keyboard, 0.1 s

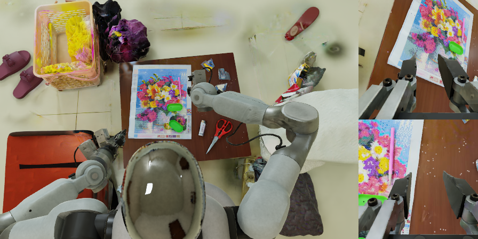R 58 1289 580, -6 87 49, 99 0 12, 36. L -253 1211 347, 19 70 69, 84 -48 25, 25. Camera 1397, -1 95 31, 100 1 0

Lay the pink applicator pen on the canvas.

R> d19 r12 s15 i2 q1 z14
